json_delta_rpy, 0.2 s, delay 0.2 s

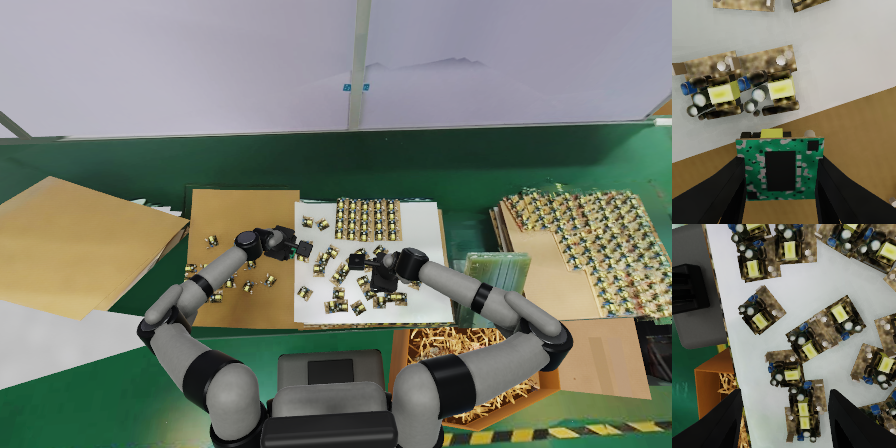R 323 -141 141, -12 27 -96, 96 -19 -18, 46. L 461 119 51, -1 -24 -97, -92 38 -9, 36. Camera 63 -5 1163, 40 -3 -91, -4 -100 1

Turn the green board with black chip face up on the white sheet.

{"right": {"position": {"x": 8.6, "y": 11.2, "z": -1.0}, "rotation": {"roll": 4.9, "pitch": 3.4, "yaw": -5.2}, "grip": 0.53}, "left": {"position": {"x": -0.9, "y": -4.0, "z": 6.3}, "rotation": {"roll": -7.2, "pitch": 0.7, "yaw": 2.8}, "grip": 0.00}}
